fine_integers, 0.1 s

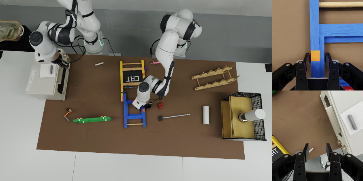R 413 -454 338, 0 0 -100, -45 -90 0, 43. L 625 84 15, 26 1 -96, 7 -100 0, 43. Camera 875 42 1449, -27 -1 -96, -4 100 0
41284,-45406,33770,-30564,7179,-41,4325,62465,8374,1481,-31060,-1022,-4159,4273

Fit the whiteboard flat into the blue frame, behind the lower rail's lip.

41287,-46694,33770,-30778,6486,450,2561,62042,8335,2640,-31061,-1012,-4161,4249
